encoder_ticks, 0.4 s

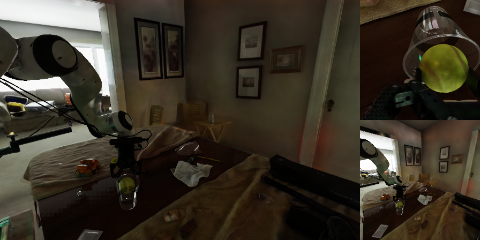R joints 38 50 -6 -94 -19 98 -21, 450 173 37, -34 -69 -64, -90 43 2, 62. Camera 203 -467 487, 63 73 -26, 76 -65 -2
2486,2620,1975,980,1834,3162,1807,62

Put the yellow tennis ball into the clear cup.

2492,2622,1968,982,1823,3164,1815,22
